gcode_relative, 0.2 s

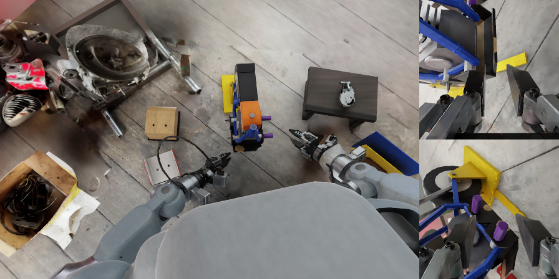R 301 -317 180, 71 35 -61, -61 -13 -78, 43. L 278 -78 159, 41 -75 -52, -70 12 -71, 22. Camera 102 32 1203, 24 -5 -97, -22 -98 0

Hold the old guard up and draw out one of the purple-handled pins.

T1 G91 G1 X-6.3 Y17.6 Z-3.3 A4.2 B-0.3 C-2.0 S39.0
T2 G91 G1 X0.0 Y0.0 Z0.0 A0.0 B0.0 C0.0 S22.6
